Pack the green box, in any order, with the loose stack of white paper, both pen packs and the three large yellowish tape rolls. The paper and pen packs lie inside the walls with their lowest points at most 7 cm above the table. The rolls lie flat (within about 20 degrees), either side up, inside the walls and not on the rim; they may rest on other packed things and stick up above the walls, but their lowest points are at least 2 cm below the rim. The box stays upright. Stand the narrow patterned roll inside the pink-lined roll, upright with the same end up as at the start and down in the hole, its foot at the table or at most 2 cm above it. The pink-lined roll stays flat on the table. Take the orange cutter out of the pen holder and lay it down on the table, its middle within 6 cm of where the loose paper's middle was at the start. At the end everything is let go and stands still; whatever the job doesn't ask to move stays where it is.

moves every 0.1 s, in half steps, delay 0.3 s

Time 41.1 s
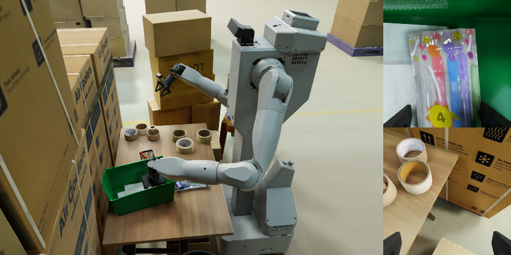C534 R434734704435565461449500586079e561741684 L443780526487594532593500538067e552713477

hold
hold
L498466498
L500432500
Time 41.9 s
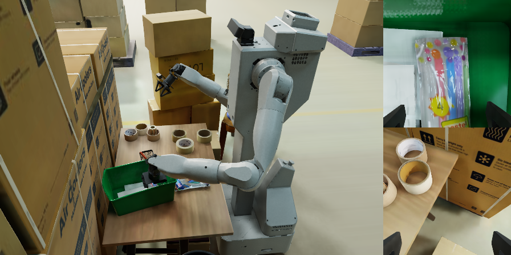C534 R434734704435565461449500586079e561741684 L444774527488594532593499537074e553711475

L498394498
L496406498
L498444498
L498478498e496500502
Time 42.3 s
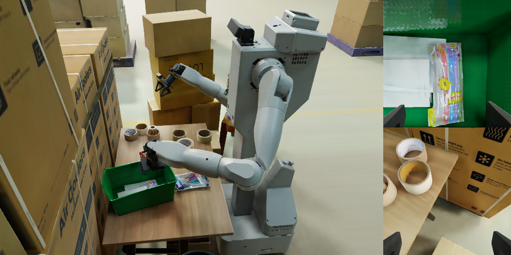C534 R434734704435565461449500586079e561741684 L444751526487594532593500538074e551703469

Le499508506
L506510503
L505508507
hold
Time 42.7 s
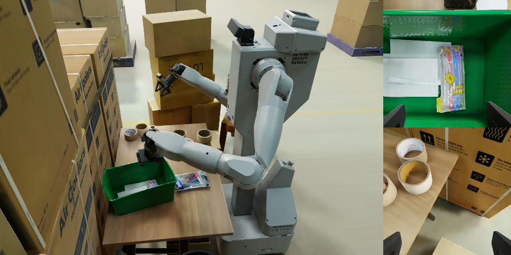C534 R434734704435565461449500586079e561741684 L442739525485594531593502538074e549699466

hold
hold
hold
L519502506497502508516
